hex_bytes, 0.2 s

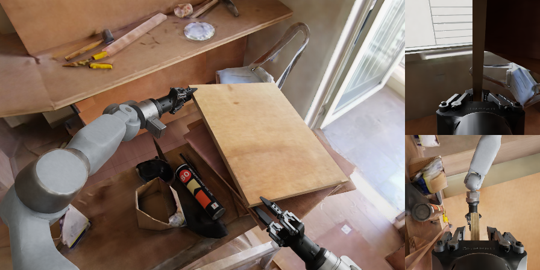R 147 725 320, -69 -12 71, 28 -95 11, 41. L -26 724 728, 67 27 69, -27 96 -11, 17. Camera 869, 0 80 60, 100 0 0

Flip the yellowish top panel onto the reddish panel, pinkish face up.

8007F588480080080099C800800800800800800F06
